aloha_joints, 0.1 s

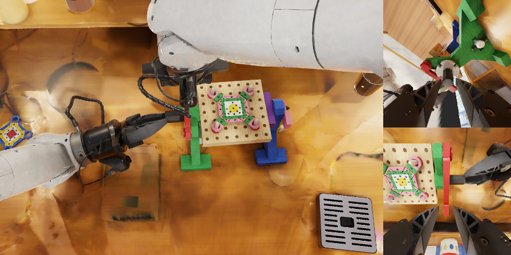R joints 39 -93 -48 -85 17 -22 45, 471 39 196, 26 2 -97, -4 100 1, 31. L joints 23 -44 38 -69 50 18 78, 416 92 122, 24 -95 19, 70 4 -71, 40. Camera 94 39 784, 42 -1 -91, -4 -100 0
[0.394, -0.773, 0.659, -1.197, 0.864, 0.313, 1.358, 0.45, 0.674, -1.617, -0.844, -1.490, 0.303, -0.389, 0.780, 0.35]

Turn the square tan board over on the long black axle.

[0.388, -0.779, 0.658, -1.207, 0.866, 0.314, 1.344, 0.45, 0.658, -1.615, -0.849, -1.480, 0.298, -0.394, 0.769, 0.35]
